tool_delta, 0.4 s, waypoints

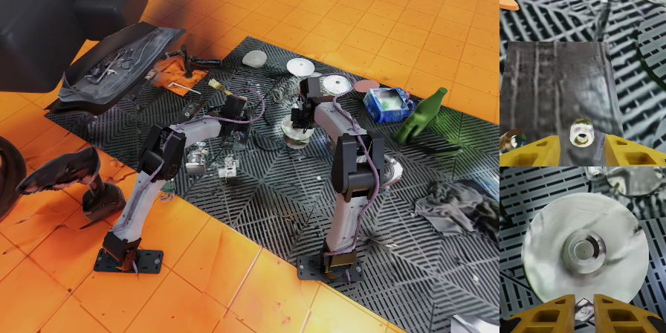R 210 730 662, 1 85 52, 100 0 -3, 12. L -14 810 737, 28 67 69, 96 -12 -26, 29. Camera 848, 2 84 54, 100 -2 0

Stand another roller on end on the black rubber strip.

R482498529500498500494 L496498516498500500499
